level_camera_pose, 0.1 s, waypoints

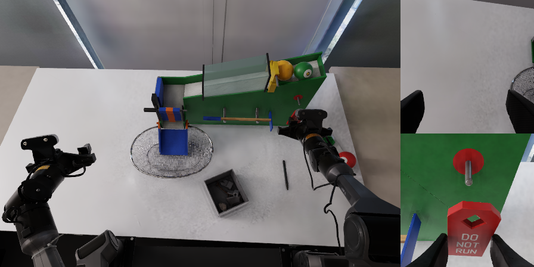R 318 714 412, 3 54 84, 100 0 -4, 41. L -375 609 264, -13 64 76, 99 0 16, 81. Camera 875, -2 89 46, 100 2 0
R579678353503554584600500496041 L406652316487564576599500516081

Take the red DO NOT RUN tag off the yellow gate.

R579676354502550586600499498028 L406652316487564575599501517081
